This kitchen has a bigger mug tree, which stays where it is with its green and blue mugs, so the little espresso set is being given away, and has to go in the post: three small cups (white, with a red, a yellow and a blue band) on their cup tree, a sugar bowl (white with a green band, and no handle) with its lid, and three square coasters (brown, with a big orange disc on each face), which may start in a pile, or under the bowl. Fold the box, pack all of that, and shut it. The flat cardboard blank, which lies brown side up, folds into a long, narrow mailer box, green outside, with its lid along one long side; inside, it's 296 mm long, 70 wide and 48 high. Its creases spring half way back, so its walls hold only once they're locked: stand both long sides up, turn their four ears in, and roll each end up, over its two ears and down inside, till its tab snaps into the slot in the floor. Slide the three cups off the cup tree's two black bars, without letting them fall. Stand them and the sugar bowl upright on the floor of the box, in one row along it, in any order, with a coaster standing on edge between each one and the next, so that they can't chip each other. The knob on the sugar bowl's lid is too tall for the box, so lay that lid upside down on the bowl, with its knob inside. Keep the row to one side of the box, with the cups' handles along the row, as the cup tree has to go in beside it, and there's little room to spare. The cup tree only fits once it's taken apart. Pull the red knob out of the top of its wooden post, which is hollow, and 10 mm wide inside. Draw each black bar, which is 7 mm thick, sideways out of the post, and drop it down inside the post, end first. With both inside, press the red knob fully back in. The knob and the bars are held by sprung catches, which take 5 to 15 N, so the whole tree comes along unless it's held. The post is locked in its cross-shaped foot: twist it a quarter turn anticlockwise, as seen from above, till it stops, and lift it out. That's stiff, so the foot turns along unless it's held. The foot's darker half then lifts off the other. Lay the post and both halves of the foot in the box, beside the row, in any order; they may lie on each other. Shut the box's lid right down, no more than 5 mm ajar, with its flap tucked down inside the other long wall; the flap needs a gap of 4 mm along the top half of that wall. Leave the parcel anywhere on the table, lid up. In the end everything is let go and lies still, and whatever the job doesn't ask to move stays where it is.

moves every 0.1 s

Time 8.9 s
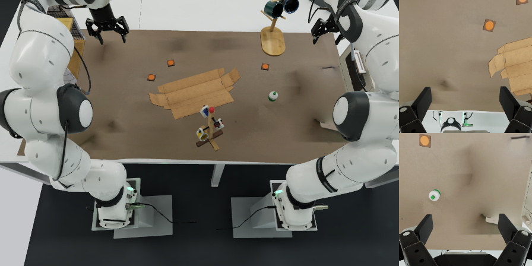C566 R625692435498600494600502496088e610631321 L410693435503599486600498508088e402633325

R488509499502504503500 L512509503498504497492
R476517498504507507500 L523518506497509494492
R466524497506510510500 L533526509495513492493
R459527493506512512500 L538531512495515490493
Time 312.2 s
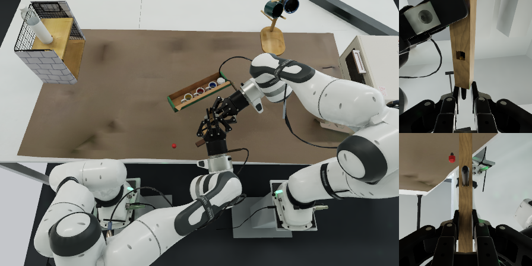C566 R508722362421541455549499413019e604628302 L508697364483471594402501482017e428662244

R503503500
R503503500
R503503500
R503503500
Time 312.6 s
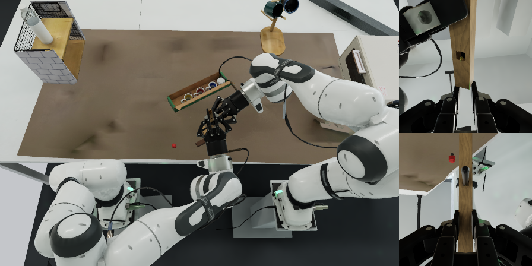C566 R508722362421541455549499413019e604628302 L508697364483470594402501482017e428663244

R503503500
R503503500
R503503500
R503503500
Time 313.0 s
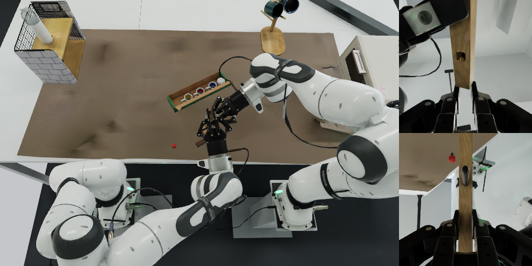C566 R508722362420541456549499413019e604628302 L508697364482469593402501481017e429664243

R503503500
R503503500
R503503500 L502498490
R503503500 L504495481
R503503500 L502491475499503495500
R503503500 L498487471498505490500
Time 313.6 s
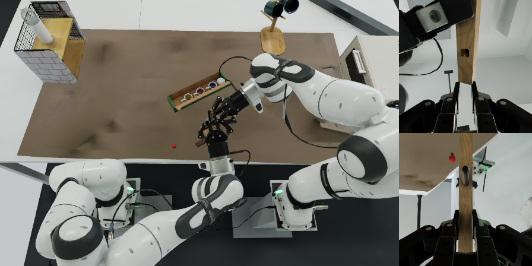C566 R508722362420541456549499413019e604628302 L509697361482471594402505483017e428664242

R503503500 L492483472497507484505
R503503500 L486480476496508479505
R503503500 L480486481495509476508
R503503500 L476495485494509475500
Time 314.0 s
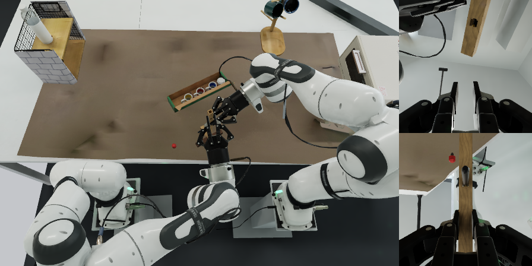C566 R508722362420541456549499413019e604628302 L508691354483475595403523489023e420662241

R503503500 L479510490493509475505
R503503500 L483520494492509476500
R503503500 L488527499492508476505
R503503500 L490529501492508476500
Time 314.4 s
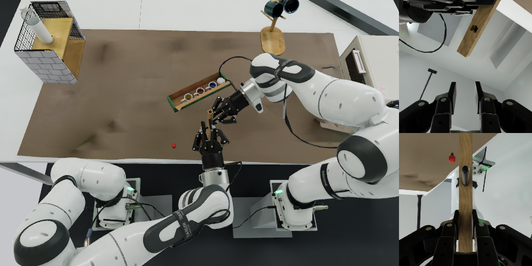C566 R508722362420541456549499413019e604628302 L504695350486486598414551495029e411661240

R503503500 L491529502492507475500
R503503500 L491529501492506475500
R503503500 L491528500492506475500
R503503500 L492527499492505475500
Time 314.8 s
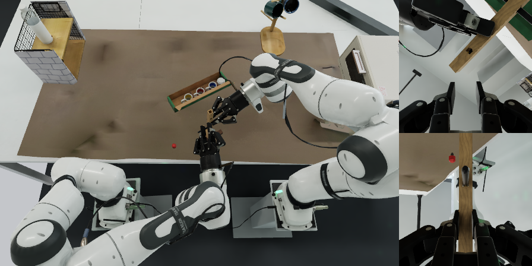C566 R508722362420541456549499413019e604628302 L504704350489496599431572495031e409661240

R503503500 L491527499492505475506e483492505
R503503500 L491526498492504475506e482492504
R503503500 L490527498492504475508
R503503500 L490528498491503475500
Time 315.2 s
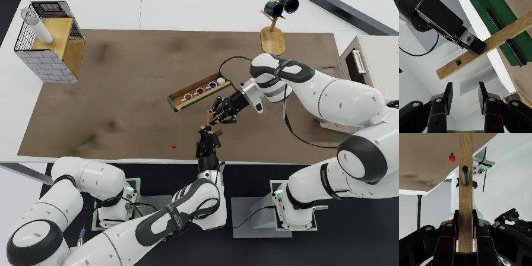C566 R508722362420541456549499413019e604628302 L503711350492506600453588491038e407660240

R503503500 L490528498491502475500
R503503500 L490527498491501475500
R503503500 L491526498491501475500
R503503500 L491525498492501475500
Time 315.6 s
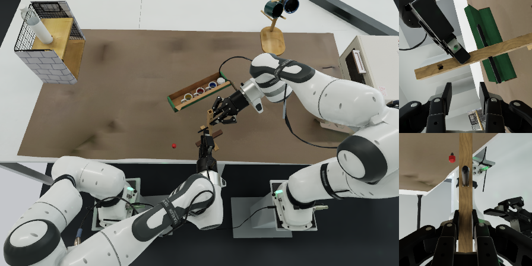C566 R508722362420541456549499413019e604628302 L503720349495517598479596482040e406660240

R503503500 L490525498492500475507
R503503500 L489524498492499476507
R503503500 L489522499492499477508
R503503500 L490521501493498478500
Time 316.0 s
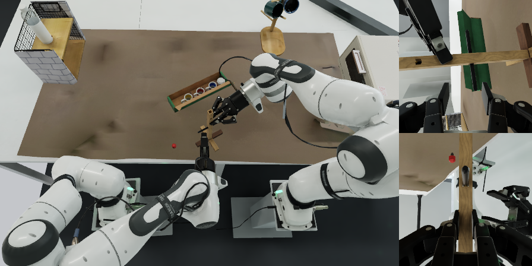C566 R508722362420541456549499413019e604628302 L502728349498528596506596473047e405660240

R503503500 L490517509496499485500
R503503500 L491512516498500491500
R503503500 L492507517500501496500
R503503500 L493504513
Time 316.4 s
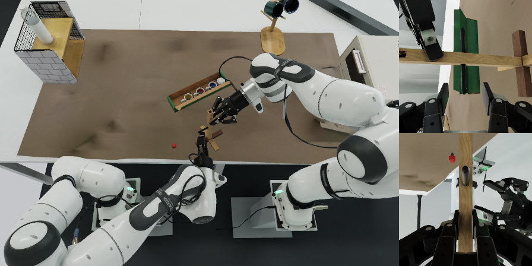C566 R508722362420541456549499413019e604628302 L501732352500531595517594469048e406661239

R503503500 L494501508
R503503500 L494500503
R503503500 L494499501
R503503500 L494501505
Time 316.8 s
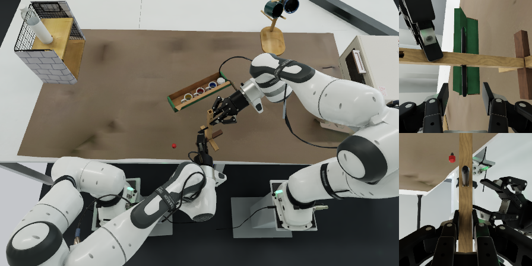C566 R508722362420541456549499413019e604628302 L501733353500532595518593469048e407662239

R503503500 L494502509
R503503500 L495503512
R503503500 L496502513e505500501
R503503500 L497502512e506499502
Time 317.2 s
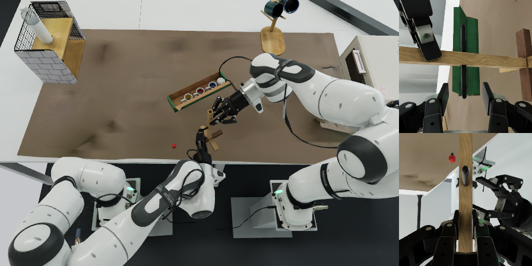C566 R508722362420541456549499413019e604628302 L500734356500532595518593469048e408662238

R503503500 L497502511
R503503500 L498503511501502502500
R503503500 L498504510501502502500
R503503500 L498503508501502502500
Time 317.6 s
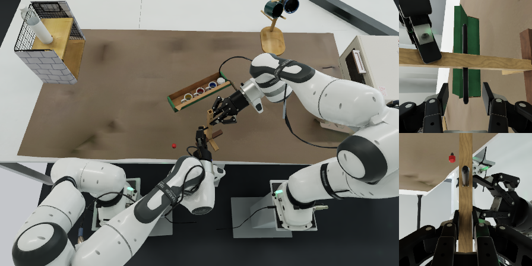C566 R508722362420541456549499413019e604628302 L500734358500532595519593469048e410662239

R503503500 L498502505502502502500
R503503500 L498502502502502502500
R503503500 L498502501502503502500
R503503500 L498501501502503502500
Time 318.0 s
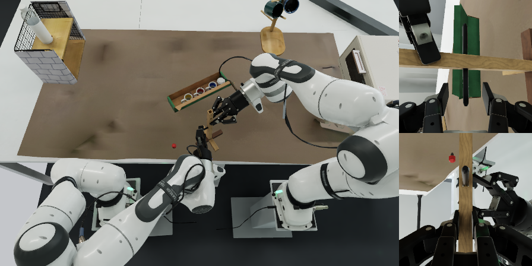C566 R508722362420541456549499413019e604628302 L500734359500532595519593469048e411662239

R503503500 L498501501502503502500
R503503500 L498501500
R503503500 L498501499
R503503500
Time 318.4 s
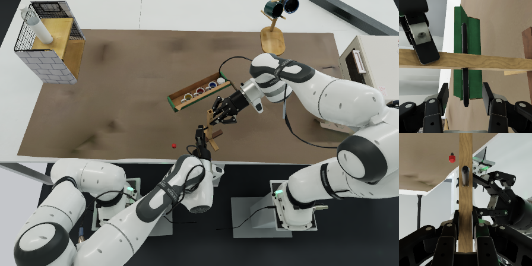C566 R508722362420541456549499413019e604628302 L500734360501530595517594470048e411662239

R503503500
R503503500 L500500498
R503503500
R503503500
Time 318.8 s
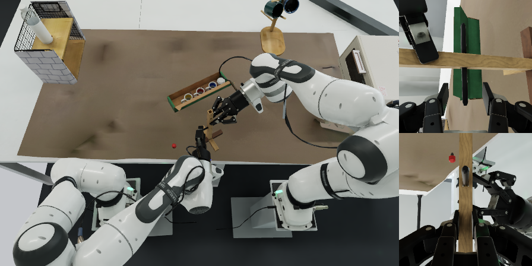C566 R508722362420541456549499413019e604628302 L500735359502530595516594470048e411662239

R503503500
R503503500
R503503500
R503503500 L500499501500499500460
R503503500 L500499501500499500460
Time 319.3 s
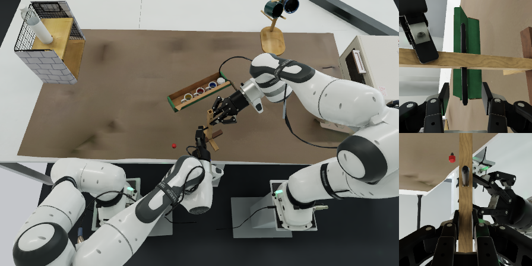C566 R508722362420541456549499413019e604628302 L500735359502530595516594470037e411662239

R503503500 L500499501500499500460
R503503500 L500499501500499500472
R503503500 L500499501500499500488
R503503500 L500500500499500501493
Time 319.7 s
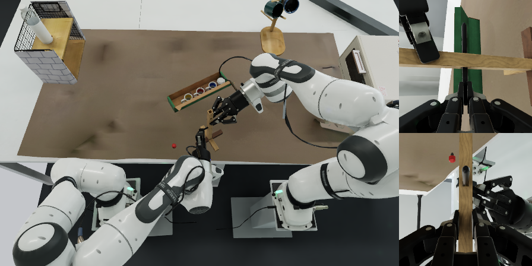C566 R508722362420541456549499413019e604628302 L500734359502530595517594470007e411662239

R503503500 L500500500499500501493
R503503500 L500500500499500501493
R503503500
R503503500
R503503500
R503503500
R503503500
R503503500
R505503501 L493500496
R507503502 L486500493
R510503503 L479500489
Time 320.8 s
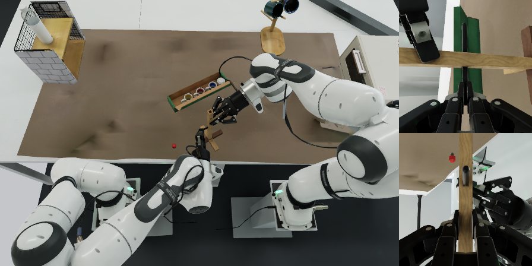C566 R508722362420541456549499413019e604628302 L499734359502531595516594469007e409662239

R512503504 L473501486
R512503504 L470501484
R512503504 L468502484
R512503504 L468502485
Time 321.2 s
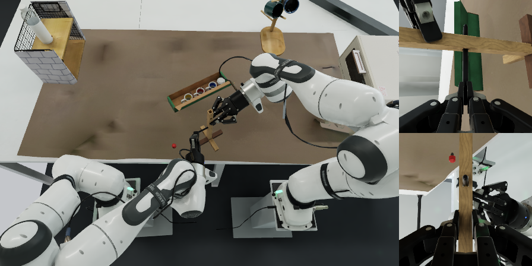C566 R508722362420541456549499413019e604628302 L493734355503531595515594469007e401660239

R512503504 L467503486
R512503504 L467504486
R512503504 L466504487
R512503504 L466503487e459500508
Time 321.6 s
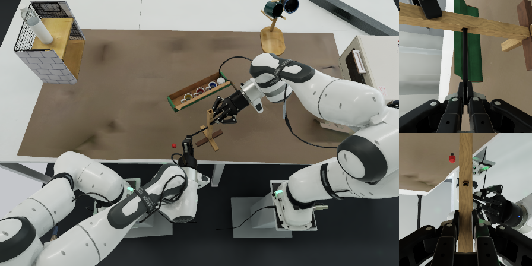C566 R508722362420541456548499413019e604628302 L486734351502531595515594469007e390659241

R512503504 L467503487e458500509
R511503504 L470503487
R511503503 L473503487
R508503501 L477503489
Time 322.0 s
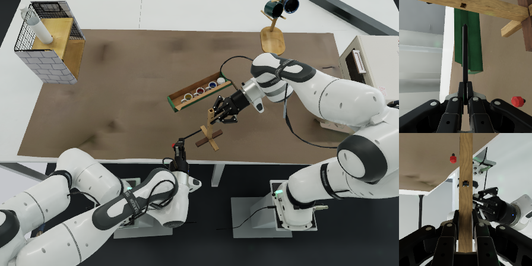C566 R508722363420541456548499412019e604628302 L478734348502530595514594470007e380658245

R505503499 L479502491
R502503498 L491492491500500503494
R500503496 L501483490499502509494e487494512
R500503496 L513472488498504515494e495488514
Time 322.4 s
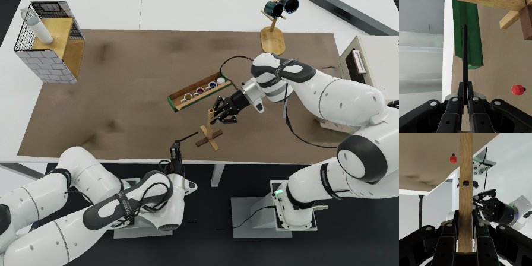C566 R508722363420541456548499412019e604628302 L475732346501531595508595469007e374657248

R500503497 L523465486498505519494
R500503497 L522472487498504515494
R500503497 L525473487498505517494
R500503497 L527472487498506519494
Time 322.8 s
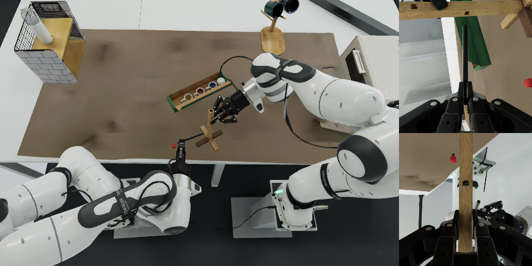C566 R508722363420541456548499412019e604628302 L481723342500532595489594468007e374654251

R500503497 L522478489498505515494
R500503497 L524474490498505517494
R500503497 L526470491498506519494e518478520
R500503497 L522476493498504515494e516481517
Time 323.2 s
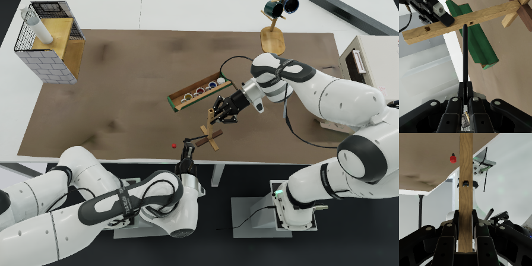C566 R508722363420541456548499412019e604628302 L487714340499534594470590468007e377650255

R500503497 L525473494497505517494
R500503497 L527471495497506519494
R500503497 L522477496498505515494
R500503497 L525472499497506516494
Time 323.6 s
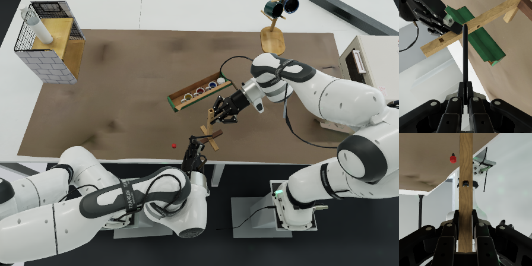C566 R508722363420541456548499412019e604628302 L492706340498536593453582468007e380645259

R500503497 L526469501497507519494
R500503497 L522474501498505515494
R500503497 L524471503498505516494
R500503497 L526468505498507518494
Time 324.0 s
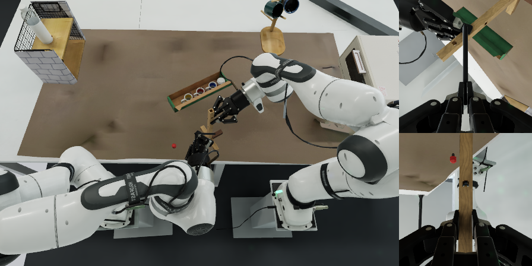C566 R508722363420541456548499412019e604628302 L497698341497537593437571469007e384642263

R500503497 L522474504498506515494
R500503497 L524470505497506516494
R500503497 L526467506497507518494
R500503497 L523473504498506514494
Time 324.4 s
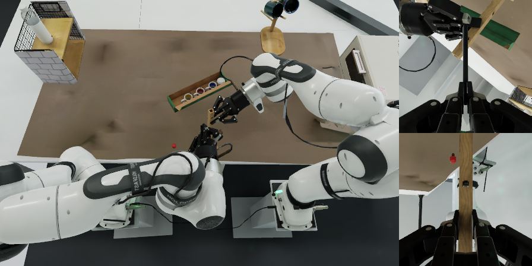C566 R508722363420541456548499412019e604628302 L502689344496539592423558472007e388639267

R500503497 L525470505498507516494
R500503497 L526467507497508518494
R500503497 L522473504498506514494
R500503497 L520472508497507516494
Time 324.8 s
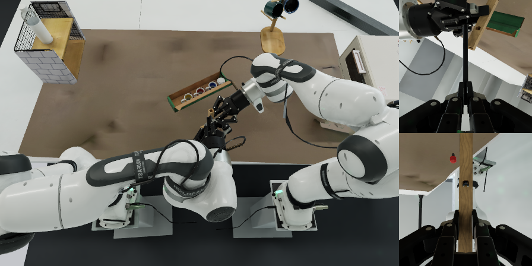C566 R508723363420541456548499412019e604628302 L507681347495541591413543476007e392636272

R500503497 L518472513497508518494
R500503497 L512472521496510522494
R500503497 L507473527496511522494
R500503497 L505481520497508516494
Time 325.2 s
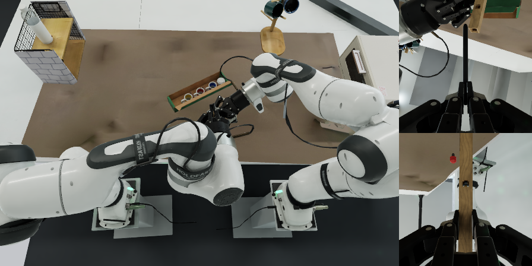C566 R508723363420541456548499412019e604628302 L508674356493543590404521482007e394635276

R500503497 L503487517498508513494
R500503497 L504491513498508511494
R500503497 L504492512499509511494
R500503497 L506493507499507507494
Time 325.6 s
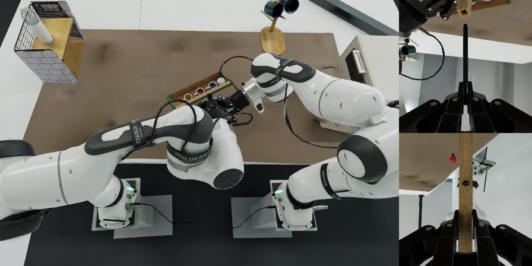C566 R508723363420541456548499412019e604628302 L506671363491544589401507486007e395634278

R500503497 L507498504499507505494
R500503497 L508502502500507504494
R500503497 L508504501500506504494
R500503497 L508507498500505502494
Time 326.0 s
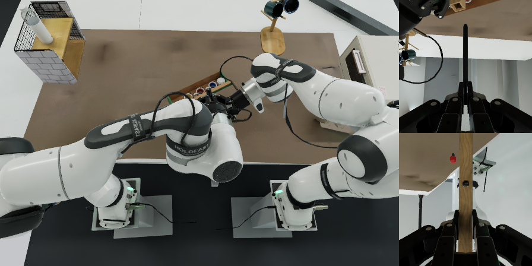C566 R508723363420541456548499412019e604628302 L506671365491545589401502489007e395633279

R500503497 L508509496501505500494
R500503497 L508509494501504499494
R500503497 L507509493501504499494
R501503497 L507508492501504498494
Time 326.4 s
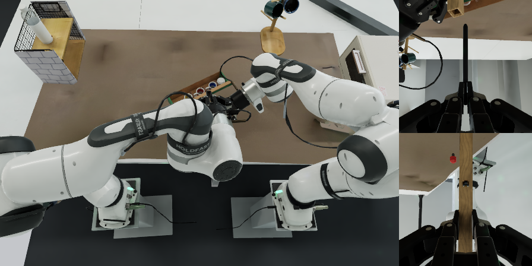C566 R508723363420541456548499412019e604628302 L506675366490546588401499490007e395633280

R500503497 L508505492502504498494
R501503497 L508503493502503497494
R501503497 L508501493502503497494
R501503497 L508500493502503497494
R501503497 L508500493502503497494
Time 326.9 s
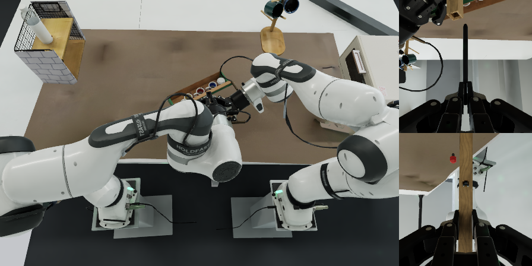C566 R508723363420541456548499412019e604628302 L506675366491545589400498491007e395633280

R501503497 L508500492501503497494
R501503497 L506501493501502497494
R501503497 L503500495501501497494
R501503497 L500500497
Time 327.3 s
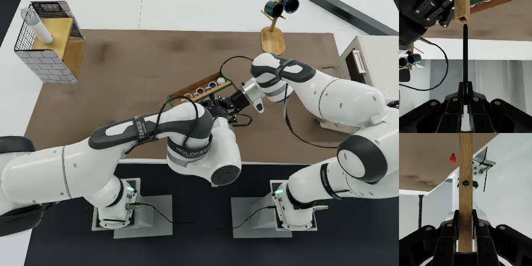C566 R508723363420541456548499412019e604628302 L508676365494545589400500493007e395633280

R501503497 L499499499
R501503497 L498498500
R501503497 L498498500
R501503497 L498498500
R501503497 L498498500
R501503497 L498498500
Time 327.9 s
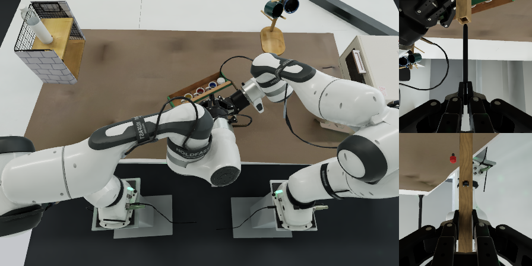C566 R508723363420541456548499412019e604628302 L508676364495545589400501493007e394633280

R501503497 L498498500
R501503497
R501503497
R501503497
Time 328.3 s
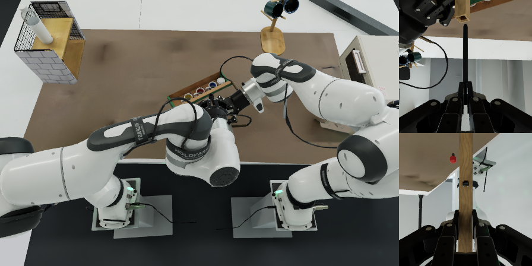C566 R508723363420541456548499412019e604628302 L507675364494545589400502493007e394633279

R501503497
R501503497
R501503497 L502501502496499500494
R501503497 L504500504491497500494
R501503497 L504500504491497500494
R501503497 L505500503492498500494
R501503497 L506501501493499501494
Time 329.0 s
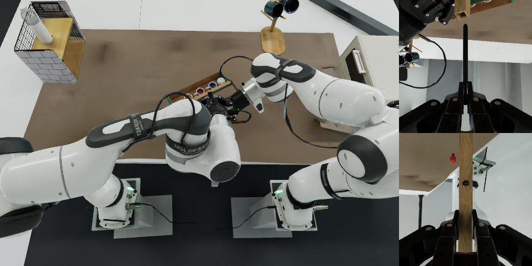C566 R508723363420541456548499412019e604628302 L507675366494546588400503491007e394633279

R501503497 L507503499494500502494
R501503497 L507504498494500502494
R501503497 L507504498494500502494
R501503497 L506503499495500502494
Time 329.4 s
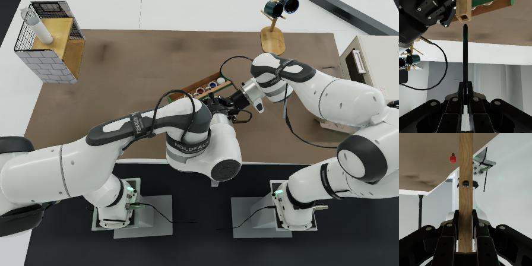C566 R508723363420541456548499412019e604628302 L508675365494549587400503491007e395633280

R501503497 L504502500496499501494
R501503497 L501501501
R501503497
R501503497
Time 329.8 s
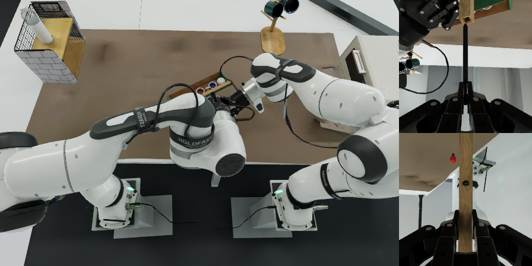C566 R508723363420541456548499412019e604628302 L509676366493552585400502490007e397632282

R501503497 L498500498
R501503497 L498499498
R501503497 L498499498
R501503497 L498499498
R501503497 L498499498
R501503497 L498499498
R501503497 L498499498
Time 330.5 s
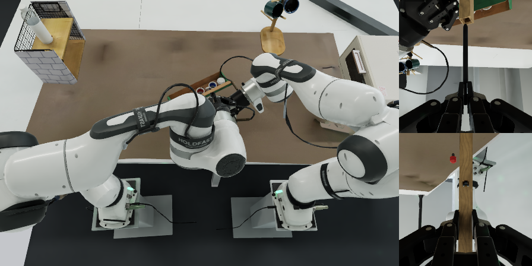C566 R508723363420541456548499412019e604628302 L509676365493552585400501490007e397632282

R501503497 L498499499
R501503497 L498499500
R501503497 L498499500
R501503497 L498500500
R501503497 L498500500
R501503497 L498501500
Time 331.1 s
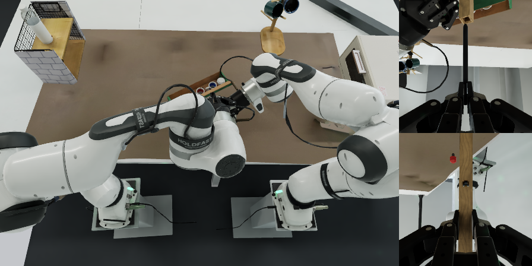C566 R508723363420541456548499412019e604628302 L509675365493551585400502490007e396633282

R501503497 L498502500
R501503497 L499502500
R501503497 L499502500
R501503497
R501503497
R501503497
R501503497
R501503497
R501503497
R501503497 L500503500
R501503497 L500505500
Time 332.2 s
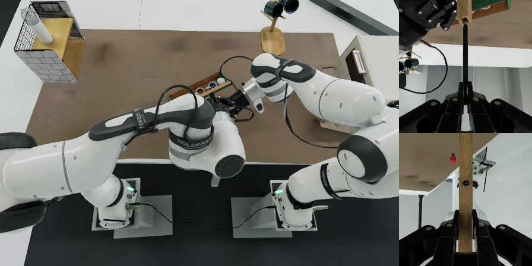C566 R508723363420541456548499412019e604628302 L508676365492551586400501490007e396633281

R501503497 L500505500
R501503497 L501503500
R501503497 L502501500
R501503497 L502500500
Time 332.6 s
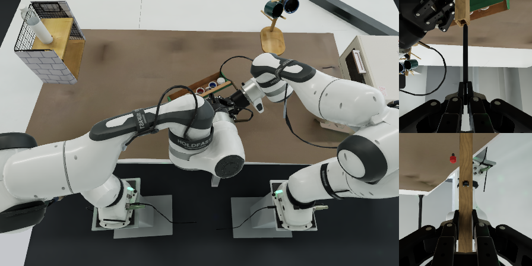C566 R508723363420541456548499412019e604628302 L508676365492551585400501490007e396633281

R501503497 L502500500
R501503497 L502501500
R501503497 L502501500
R501503497 L502501500
R501503497 L502502500
R501503497 L501503500
